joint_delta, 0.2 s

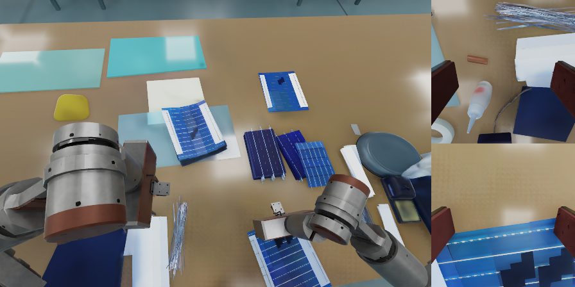R joints 135 -90 -138 -88 29 111 45, 366 -87 15, 13 1 -99, 14 -99 1, 78. L joints -129 -76 148 -117 -47 119 13, 420 249 168, 1 -1 -100, -100 0 -1, 71. Camera 311 125 676, 44 -6 -89, -4 -100 5

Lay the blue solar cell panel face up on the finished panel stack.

R501499502498501502501501 L500500500500500500500499
